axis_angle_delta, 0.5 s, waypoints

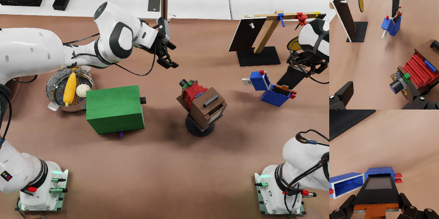R 430 -593 264, 0 -1 -100, -41 -91 1, 77. L 439 -49 341, 7 -70 -71, -99 -10 1, 89. Camera -151 -7 1105, 42 0 -91, 2 -100 1

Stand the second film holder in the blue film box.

right position: 0.3 0.3 -0.6; rotation: 0.00 -0.31 0.95 1.6; gripper: 3.7
left position: 0.0 0.0 0.0; rotation: -0.46 0.57 0.69 0.1; gripper: 9.0
